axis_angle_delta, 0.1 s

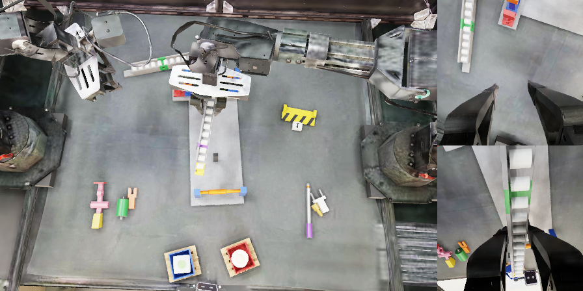R 64 10 151, -10 3 -99, -12 -99 -2, 21. L 119 214 173, 17 -37 -91, -90 -43 1, 35. Camera -209 -11 784, 29 0 -96, 3 -100 1

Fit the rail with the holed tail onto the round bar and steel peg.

right position: -1.5 0.8 -2.3; rotation: -0.26 -0.09 0.96 6.0; gripper: 0.0
left position: 0.0 0.0 0.0; rotation: 0.15 -0.99 0.04 0.1; gripper: 3.6
